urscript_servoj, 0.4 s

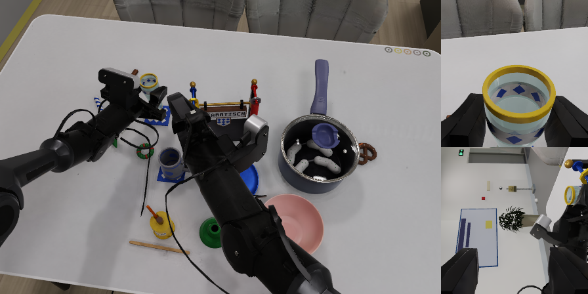R joints 47 99 -66 25 -26 68, 396 67 280, 80 59 -9, -7 -5 -100, 50. L joints -5 125 -76 22 -27 -17, 585 196 103, 91 -26 -33, -28 -96 0, 42. Camera 116 -37 698, 49 7 -87, 14 -99 0
servoj([0.8149, 1.7364, -1.1572, 0.4278, -0.4493, 1.1932]) # right
rq_move(95) # right
servoj([-0.0808, 2.1863, -1.3186, 0.3806, -0.4786, -0.2970]) # left
rq_move(123) # left

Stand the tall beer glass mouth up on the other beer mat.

servoj([0.8128, 1.7467, -1.1550, 0.4292, -0.4453, 1.1978]) # right
servoj([-0.0852, 2.1582, -1.3088, 0.3766, -0.4794, -0.2810]) # left
rq_move(255) # left
